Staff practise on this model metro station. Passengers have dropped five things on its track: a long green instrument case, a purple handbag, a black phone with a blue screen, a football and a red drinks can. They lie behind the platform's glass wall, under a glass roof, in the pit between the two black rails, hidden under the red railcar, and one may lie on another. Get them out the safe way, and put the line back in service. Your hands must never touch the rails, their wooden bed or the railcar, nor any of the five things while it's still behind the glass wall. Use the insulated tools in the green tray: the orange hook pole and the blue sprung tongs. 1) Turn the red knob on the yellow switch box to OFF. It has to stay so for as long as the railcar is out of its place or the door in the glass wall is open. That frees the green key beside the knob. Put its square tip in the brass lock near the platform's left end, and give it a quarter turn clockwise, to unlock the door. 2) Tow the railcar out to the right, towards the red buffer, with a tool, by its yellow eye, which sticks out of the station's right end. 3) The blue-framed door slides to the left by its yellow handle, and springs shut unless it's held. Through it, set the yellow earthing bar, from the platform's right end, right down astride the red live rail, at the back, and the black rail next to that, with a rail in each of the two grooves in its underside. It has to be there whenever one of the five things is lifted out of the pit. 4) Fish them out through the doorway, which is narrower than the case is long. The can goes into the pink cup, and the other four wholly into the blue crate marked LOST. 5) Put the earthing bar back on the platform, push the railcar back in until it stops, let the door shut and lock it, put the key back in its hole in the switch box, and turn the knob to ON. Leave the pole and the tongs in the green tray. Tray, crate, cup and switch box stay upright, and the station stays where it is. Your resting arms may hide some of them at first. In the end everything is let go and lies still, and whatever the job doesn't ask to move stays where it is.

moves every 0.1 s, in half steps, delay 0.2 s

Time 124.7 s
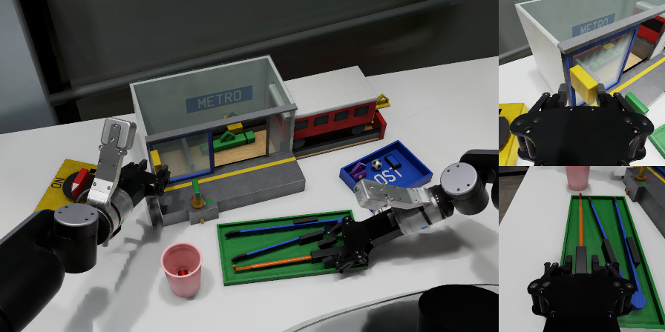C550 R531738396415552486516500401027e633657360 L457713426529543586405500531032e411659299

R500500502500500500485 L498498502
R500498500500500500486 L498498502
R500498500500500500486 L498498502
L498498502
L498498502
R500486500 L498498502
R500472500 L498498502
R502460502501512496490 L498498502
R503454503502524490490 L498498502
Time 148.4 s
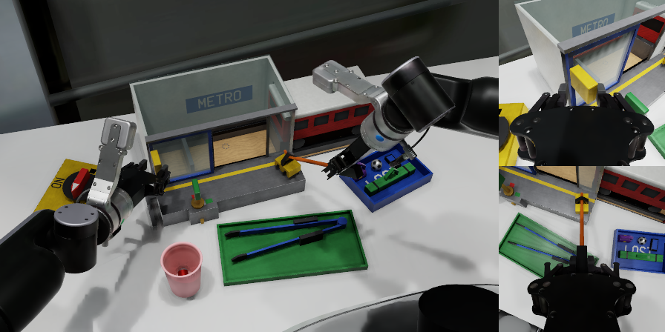C550 R536702416475591533421500439015e628640368 L457713426529543586405500531033e411659299

R500514498 L498498502
R500516498 L498498502
R503518497 L498498502
R503512497 L498498502
R500504498 L498498502
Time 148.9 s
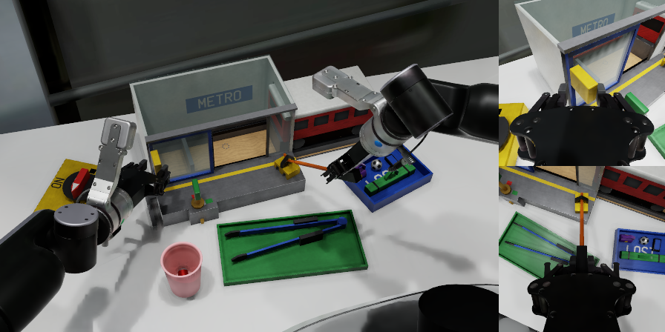C550 R536705416475591533420500439015e628641368 L457713426529543586405500531033e411659299

L498498502
L498498502
L498498502
L498498502
L498498502
L498498502
L498498502
L498498502
L498498502
L498498502
L498498502
R505502495 L498498502
R511502488 L498498502
R514500483 L498498502
R515500479 L498498502
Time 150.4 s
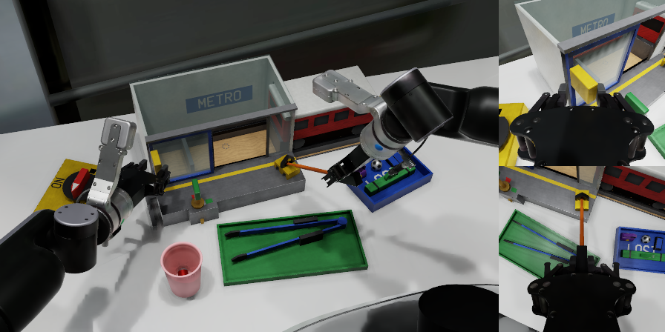C550 R537706415475591533420500439015e628641368 L457713426529543586405500531033e411659299

R515496477 L498498502
R517494477 L498498502
R537490498500504502490 L498498502
R557486519500508502490 L498498502
R557484527502510500490 L498498502
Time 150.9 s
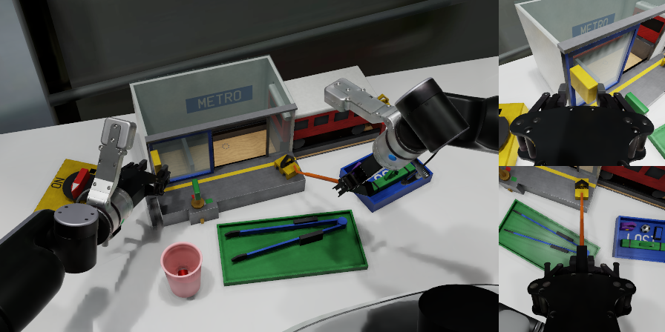C550 R541706410475591532420500440015e633640364 L457713426529543586405500531033e411659299

R554486533502510500490 L498498502
R557490539502510500490 L498498502
R562490545502512500490 L498498502
R543492530502508500490 L498498502
R544494530502508500490 L498498502
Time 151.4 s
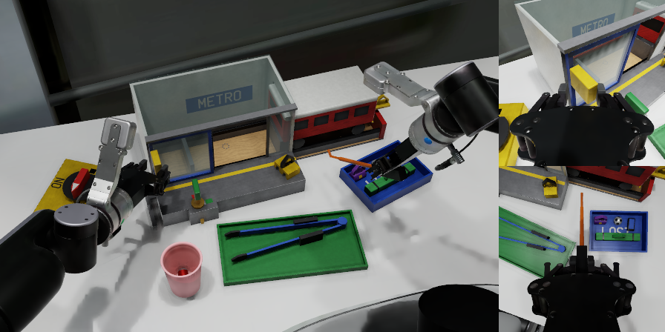C550 R556703417478591535415500447015e641639358 L457713426529543586405500531033e411659299

R553494536500510500490 L498498502
R564494545500512500490 L498498502
R542496532500508500490 L498498502
R541496536500510500490 L498498502
R545496545500510500490 L498498502
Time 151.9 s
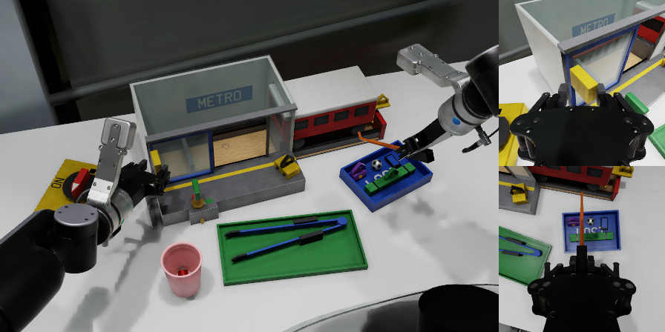C550 R569702426481591536411500454015e644638354 L457713426529543586405500531033e411659299

R556494553502512500490 L498498502
R539494537502508500490 L498498502
R529496543500508500490 L498498502
R526498557500510500490 L498498502
R532498569502512500490e478488526 L498498502
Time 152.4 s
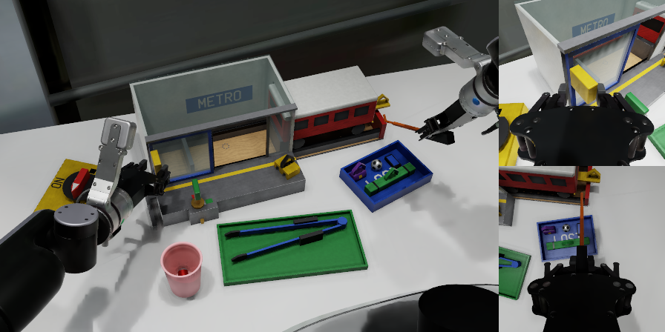C550 R579702436484591538408500461015e644637354 L457713426529543586405500531033e411659299

R521496546502508500490e486484517 L498498502
R506504544500508500490 L498498502
R490514555500510500490 L498498502
R480510533500506500490 L498498502
R473504502 L498498502
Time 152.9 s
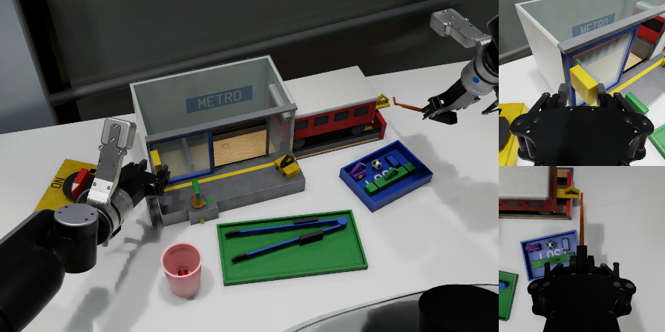C550 R583703449487591539405500468015e639636359 L457713426529543586405500531033e411659299

R463500490 L498498502
R454500486 L498498502
R439500480 L498498502
R430500476502496500490e480492516 L498498502
R453500483e488490510 L498498502
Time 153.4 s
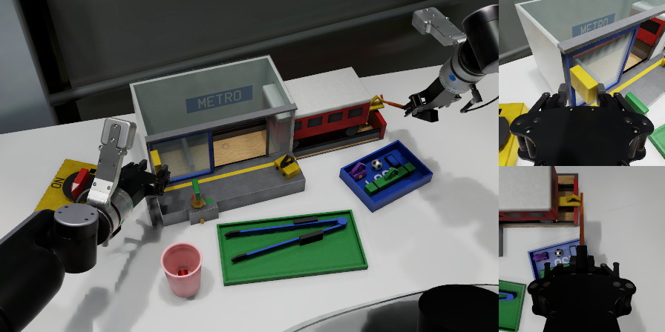C550 R575704450488591539404500471015e634637364 L457713426529543586405500531033e411659299

R454498484500494500490 L498498502
R442498483 L498498502
R454496488 L498498502
R450498485502494502490 L498498502
R442498483 L498498502
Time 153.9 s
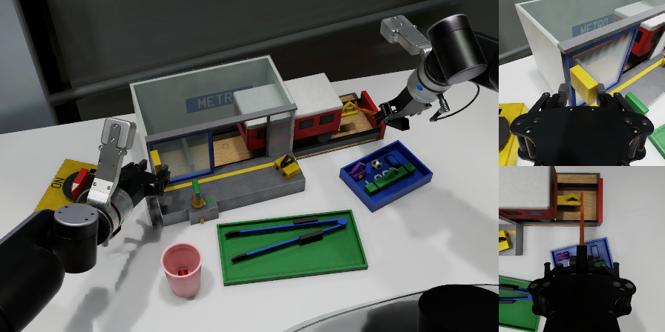C550 R562705446487591539405500469015e630636367 L457713426529543586405500531033e411659299

R454498484 L498498502
R458500485500496502490 L498498502
R458500487 L498498502
R454500484502496500490e481520510 L498498502
R470500489e489522504 L498498502
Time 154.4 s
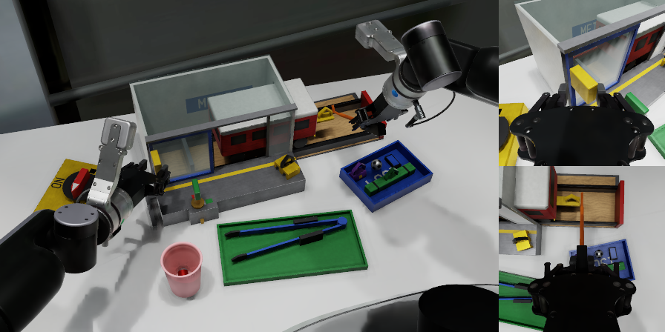C550 R551705443486591540406500467015e625637370 L457713426529543586405500531033e411659299

R476502488 L498498502
R477502491502496500490 L498498502
R477500491 L498498502
R479500491502496502490 L498498502
R487500495 L498498502
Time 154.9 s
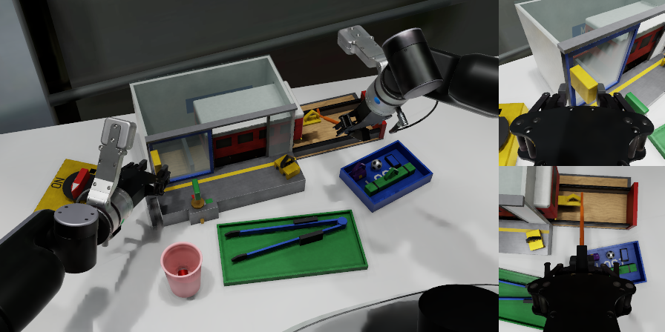C550 R544705440485590541406501465015e622640372 L457713426529543586405500531033e411659299

R489500495 L498498502
R485500495e494514501 L498498502
R483498494e491516502 L498498502
R483498494 L498498502
R489498495 L498498502
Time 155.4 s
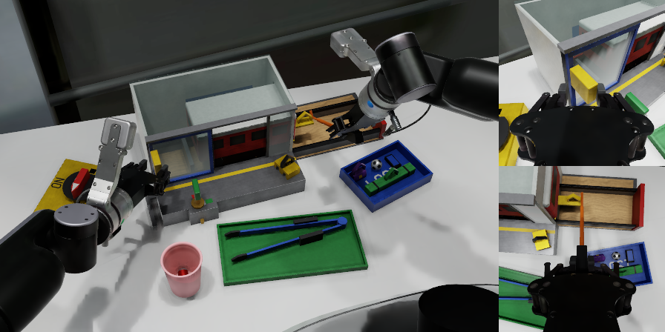C550 R541705439484590541407500464015e621641372 L457713426529543586405500531033e411659299

R494500499 L498498502
R496500499 L498498502
R497498497 L498498502
R497498497 L498498502
R496498499 L498498502
R496498499 L498498502
R496498499 L498498502
R496498499 L498498502
L498498502
L498498502
L498498502
L498498502
L498498502
L498498502
R509498496 L517498508
R522496495 L538498513
R539498480504490501490 L562496516
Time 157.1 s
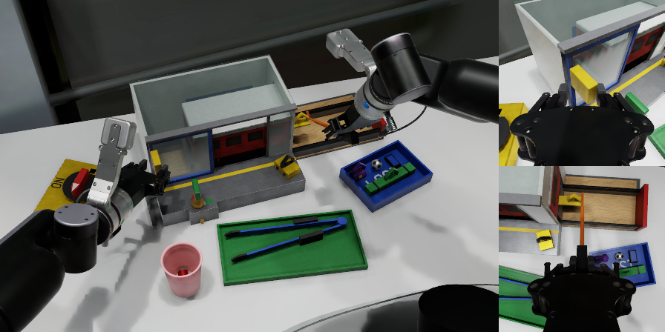C550 R540705439484590541407500464015e621642372 L458713427528543586405500531033e411659299

R554502467510482502490 L576498517
R550512450512474503490 L582498518
R540522439511470505490 L582498518
R527528436511468505490 L580498518
R522530437511468505490 L578500517
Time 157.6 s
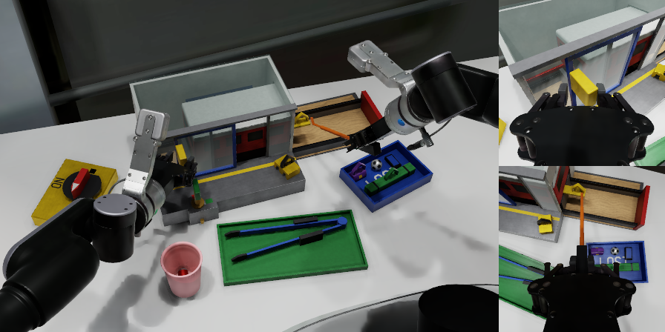C550 R547705430472586544414499448015e635642363 L470713432526542587404499530032e415662307

R513532439511468507490 L567500513e528526529
R512534445508468508490 L555500510e524524522
R509538449508468508490 L537502492
R510538455508470508490 L522502474
R506542456506470510490 L516502454
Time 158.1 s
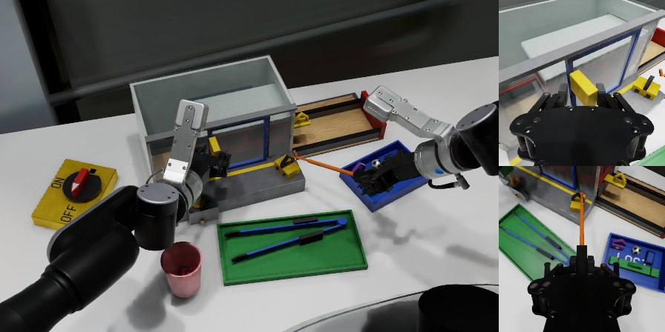C550 R548710415451577540436499423015e647641349 L484713436527542587405499530032e420666313

R504542462506470510490 L512504445
R503544468506470510490 L510506457494516501500
R500544471506470510490 L504510474489528502500
R495546474504470509490 L490502488489532504500
R491544475504470511490 L484504488486534507500
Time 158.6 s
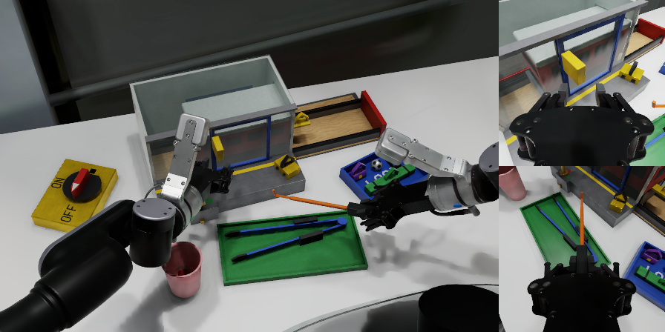C550 R545718404431568526464499407015e651642344 L484713427532544584407500536032e417665309

R486544480504470511490e484534517 L484504488488536508500
R484548482502470511490e479540522 L484502488488536508500
R474548488501470513490 L484506488488534510500
R473552492501470513490 L486504491490534510500
R473550502500476510490 L492506488490536510500
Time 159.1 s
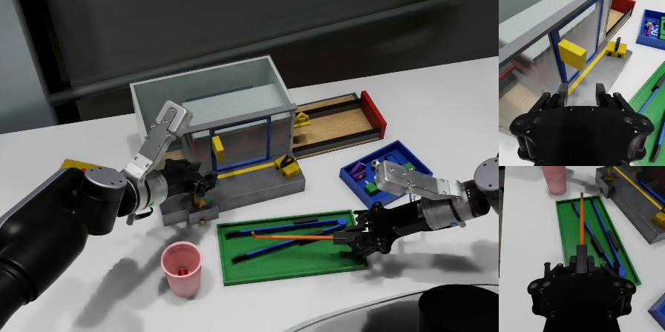C550 R539727396418557504495499400015e647649349 L479714424553555565422500563032e414657310

R479546510501482506490 L492504490492532508500
R487536511502488502490 L497502493492522507500
R500534508 L498506491492526508500
R507532506 L499508487492534510500e524494538
R509524504 L499506494494520507500e517500524
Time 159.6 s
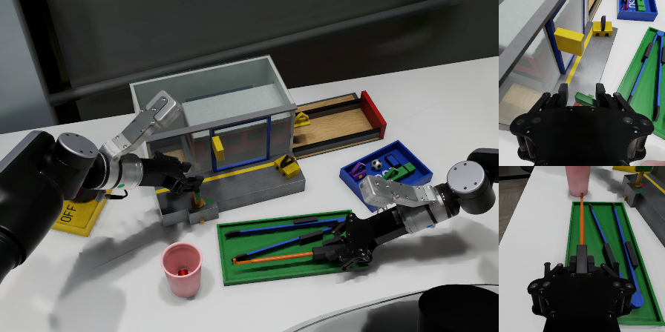C550 R531735395414550487515500401015e636657357 L475715422562564545441500581032e417652316

R509514506 L503504497495518505500
R507508506 L503508488494528509500
R507508504 L503504495496520507500
R507508504 L505508495496520507500
R507508504 L504514491494530509500
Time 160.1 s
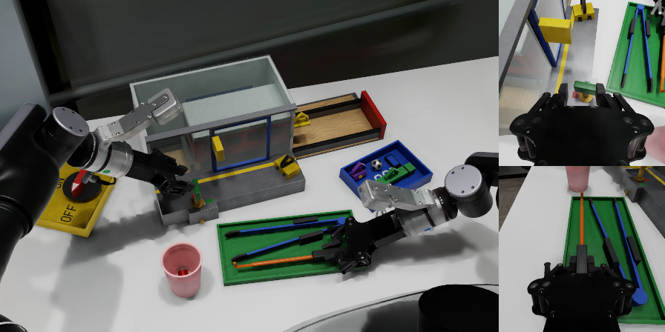C550 R531738396415550487515500401015e635659358 L472716421565570529459499591032e422650324

R505504503 L507516495493530511500
R503502503 L510516500495526511500
L513510499497516505500
L511506496498506502500
L508504493
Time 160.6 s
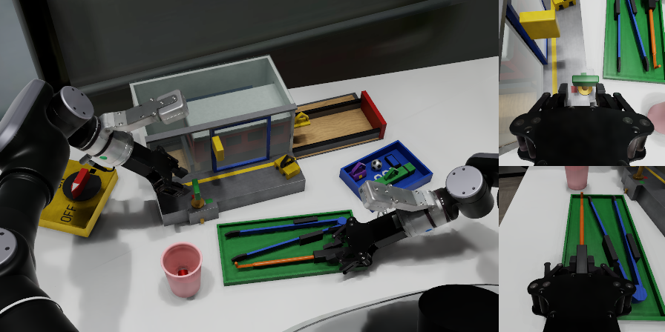C550 R532739396415551488514500401015e635659357 L471719421563576514479499598032e430649333

L510504492
L510504492
L510504492
L508502493
L507502497
L504500499
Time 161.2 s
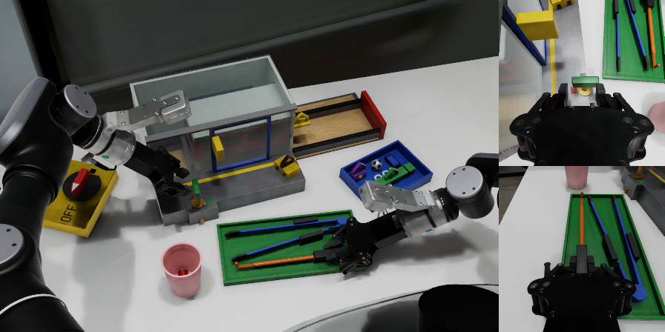C550 R532739396415551488514500401015e635659357 L472719421563577513480499598032e432649334

hold
hold
hold
R500500500500500500514 L498500500500500500516
R500500500500500500510 L498500500500500500516
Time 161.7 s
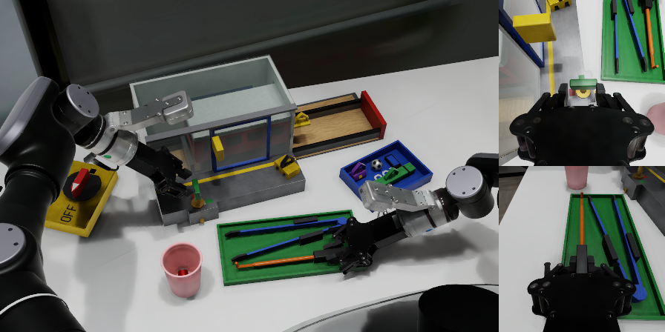C550 R532739396415551488514500401015e635659357 L472719421563577512481500598032e432649334

R500500500500500500507 L500500500500500500511
hold
hold
hold
hold
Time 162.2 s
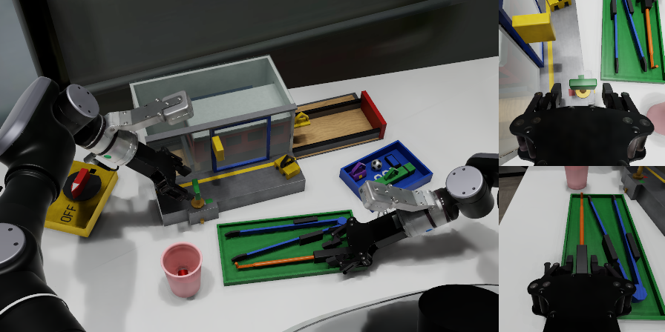C550 R532739396415551488514500401024e636658357 L472719421563577512481500598047e432649335

R510478502 L508512502
R520456502 L516522503
R527446508 L522526503
R525454506 L520522502
R523462505 L516518502
R512478503 L510512500
R507480504 L504506501
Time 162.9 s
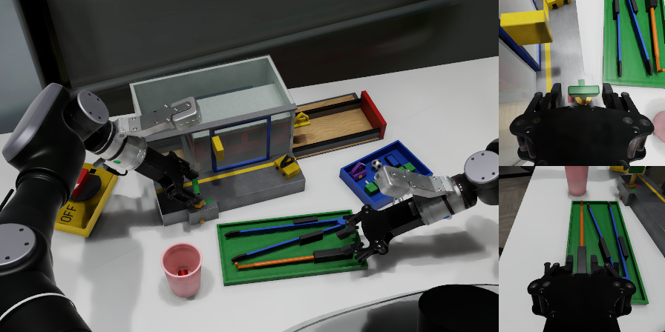C550 R538730397415551488514500401024e641653354 L476723421563577512481500598047e434651336

R510480500
R512478503
R508482502 Le501488504
R506484501 Le501486504
R508486502
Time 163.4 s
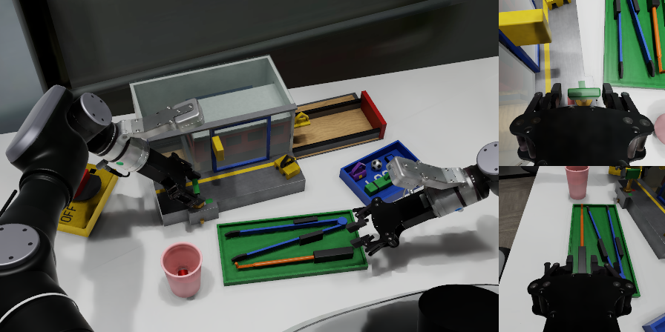C550 R542726397415551488514500401024e643651352 L477724421564576512481500598047e435651336

R508486502
R505484503
R502490502
R500494500
hold
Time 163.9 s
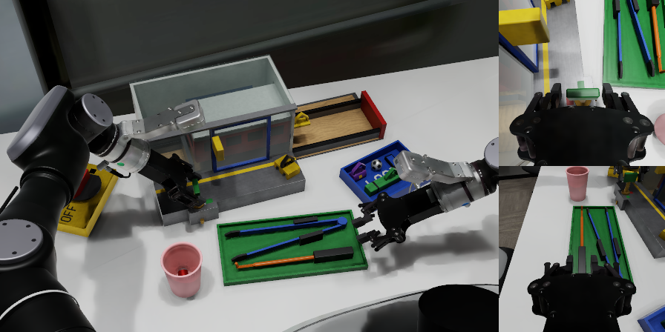C550 R544723398415551488514500401024e645649351 L477725421563577512481500598047e435650336

hold
hold
hold
L500500500500500500460
L500500500500500500460
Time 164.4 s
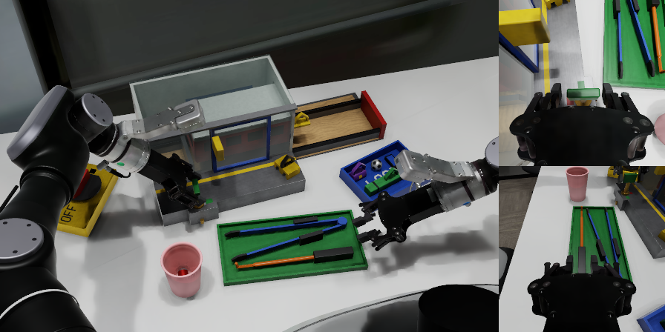C550 R544723398415551488514500401024e645649351 L477725422563577512481500598047e435650336

L500500500500500500465
L500500500500500500467
L500500500500500500467
L500500500500500500467
hold
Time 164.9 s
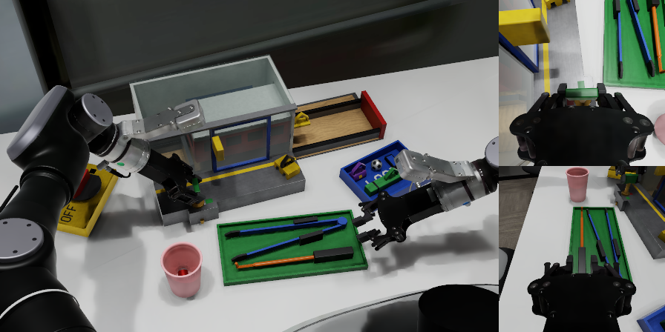C550 R544722398415551488514500401024e645649351 L477725421563577512481500598034e434650336

hold
L500500500500484500490
L500500502500468500490
L500500500502464500490
L498500500502464500490
L498500500502464500490
L500500500500462498490
L498500498500464498490
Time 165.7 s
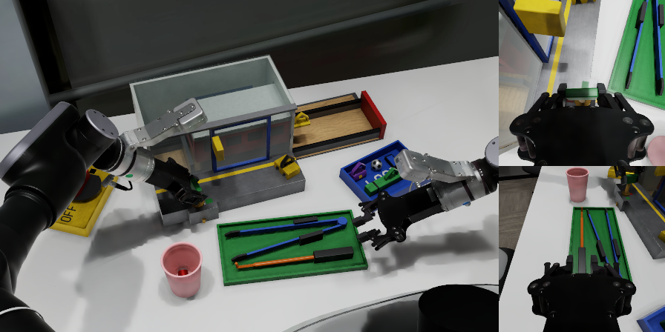C550 R544722398415551488514500401024e645649351 L476725422557577529454500589034e425649328

L498500498502464500490
L500500498502464500490
L500500498500464500490
L500500498500464500490
L500500498500464498490e497540477
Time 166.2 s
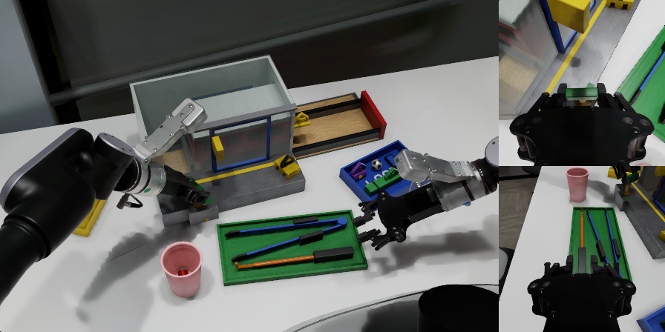C550 R544722398415551488514500401024e645649351 L476725422543577547426500567034e419652319

L500500498500464498490e502544480
L500500498500464498490
L500500498502464500490
L500500498500464500490
L500500498500466500490
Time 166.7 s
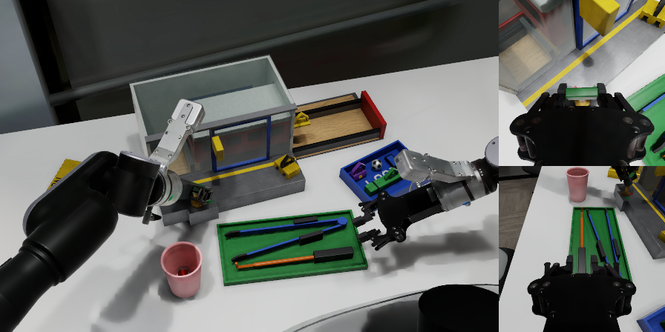C550 R543722398415551488514500401024e645649351 L475725423524577559407500538034e419661316

L502500498500466500490
L502500498500464500490
L502500498500464500490
L500500498500464498490
L500500500500464498490e536536512
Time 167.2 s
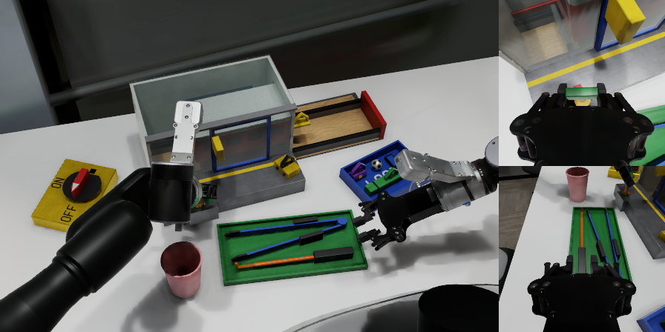C550 R543722398415551488514500401024e645649351 L475725422503577564400500505034e424669317

L502500500500464500490e539534517
L502500500500464500490
L502500500500464500490
L500500500500464500490
L502490500500492498490
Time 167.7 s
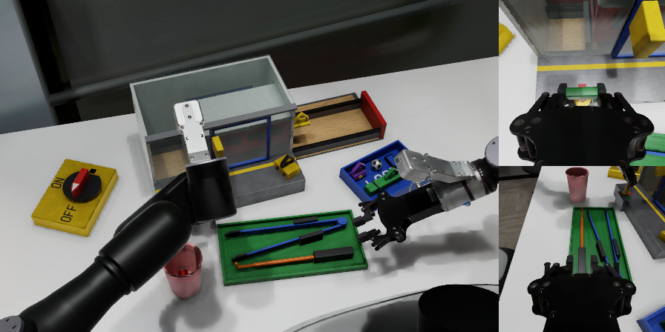C550 R543722398415551488514500401024e645649351 L474724422481577561404500471034e433676321

L504480501500520498490
L502460502502516498490
L500446502e481466510
L470460506502510500490e462460494
L439478509503518503490
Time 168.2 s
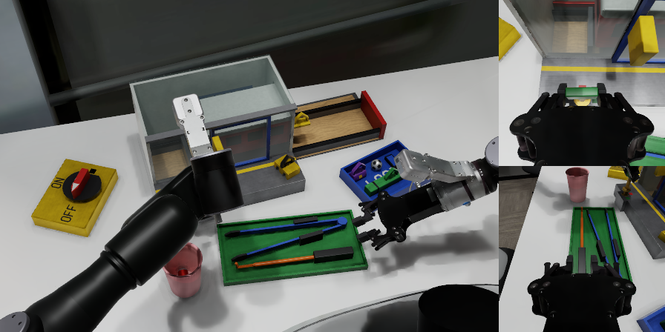C550 R543722398415551488514500401024e645649351 L475720422480577560405500469034e433675322

L436492504502512502490
L439494505502514500490
L434492510504520501490
L416490510503518503490
L416494516502518502490
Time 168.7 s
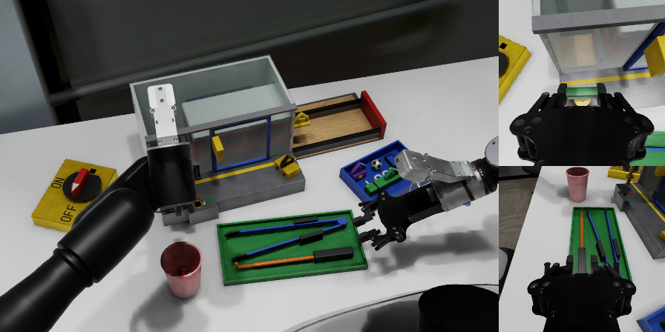C550 R543722398415551488514500401024e645649351 L464716424490576564401501484034e424668317

L420496521502518502490
L426496520500516500490
L431498532500516500490
L435498543500516502490
L439498546497516503490
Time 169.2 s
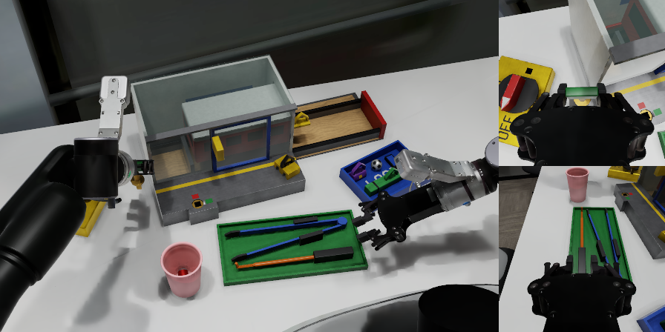C550 R543722398415551488514500401024e645649351 L446715429503575566400501503034e417661311

L445500545498516502490
L448502540498514502490
L454504531498510502490
L466502525500508500490
L478502518500506500490
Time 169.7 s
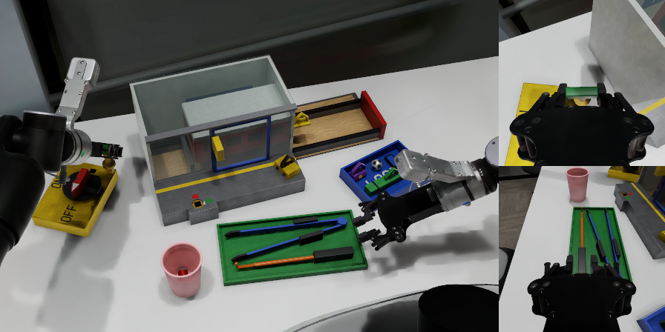C550 R543722398415551488514500401024e645649351 L432716439512577563402500518034e418654318

L480504508500506502490
L483504504
L481506502500504500490
L487506501
L485506501500502500490
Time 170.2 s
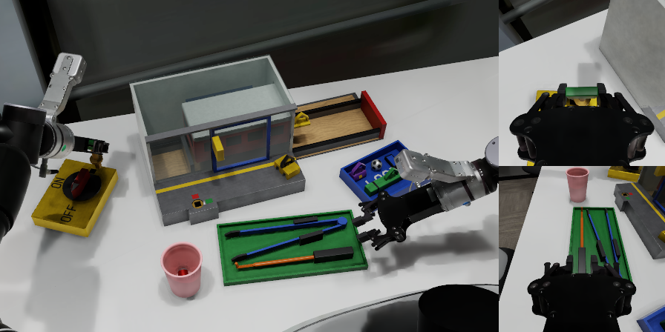C550 R543722398415551488514500401024e645649351 L427717442515576563403500523034e421652322

L487506501500504500490
L485506501
L491502502500502502490
hold
hold
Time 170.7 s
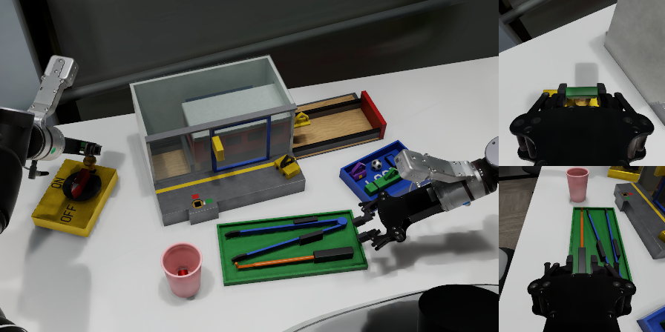C550 R543722398415551488514500401024e645649351 L423719443517577562403500526034e422652323

hold
hold
L500506498
L500512498
L498514498
L498512498
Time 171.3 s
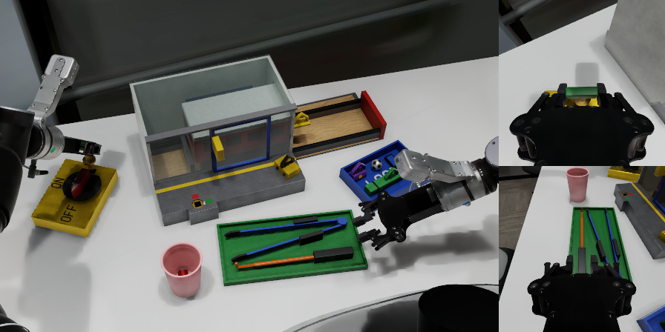C550 R543722398415551488514500401024e645649351 L423719443517576562404500526034e422652324

L500510498
L502510498
L500510498
L500510498
L500512498
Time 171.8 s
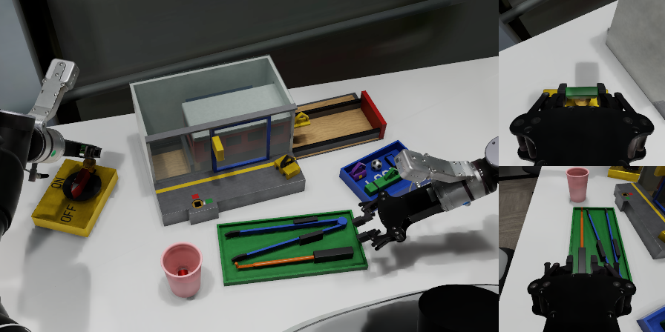C550 R543722398415551488514500401024e645649351 L423721443517576562404500526034e422652324

L502514498
L500510498
L500506498
L500504498
L500504498
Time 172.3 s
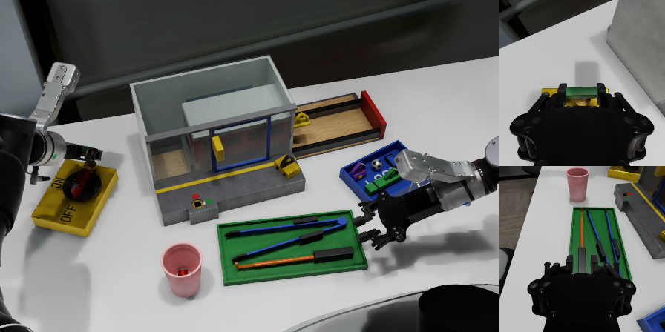C550 R543722398415551488514500401024e645649351 L423722443517576562404500526034e423653324

L500504498
L500504498
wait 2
L500508500
L500514500498500500490
L500512500
L500510502
L500514502498500502490
L500510502
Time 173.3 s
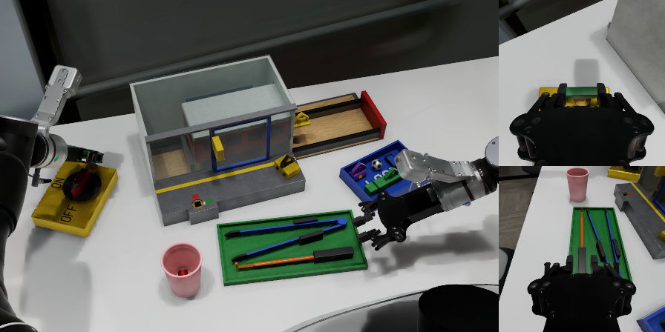C550 R543722398415551488514500401024e645649351 L423725443517577562404500526034e424654325

hold
hold
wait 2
L498496498500500500514
L499492494500500500510
L496476483500500500508
